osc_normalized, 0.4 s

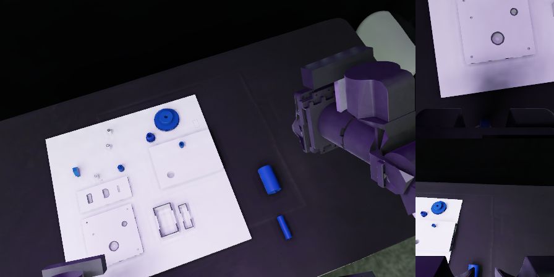R 340 -248 230, 76 1 -65, 1 -100 0, 28. L 200 205 39, 36 -8 -93, -21 -98 0, 13. Camera 157 10 761, 39 -16 -91, -40 -92 -1

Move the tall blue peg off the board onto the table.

[0.000, 0.000, 0.000, 0.000, 0.000, 0.000, 0.24, 0.003, 0.003, 0.000, 0.000, 0.000, 0.000, 1.00]
